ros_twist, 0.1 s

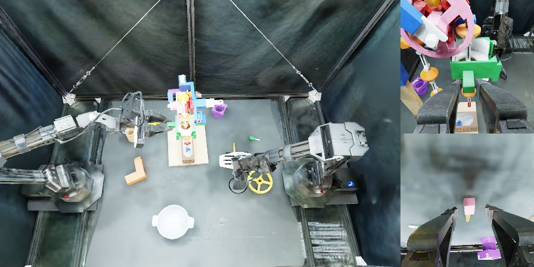R 118 -177 22, 43 0 -90, 2 100 1, 35. L 118 74 323, 6 -96 -26, -100 -6 0, 15. Camera -251 -6 1043, 43 -2 -90, -2 -100 2

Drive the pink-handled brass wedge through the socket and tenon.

right_twist: {linear: {x: 0.000, y: 0.000, z: 0.000}, angular: {x: 0.00, y: 0.00, z: 0.00}}
right_gripper: {position: 0.034}
left_twist: {linear: {x: 0.000, y: 0.000, z: 0.000}, angular: {x: 0.00, y: 0.00, z: 0.00}}
left_gripper: {position: 0.000}
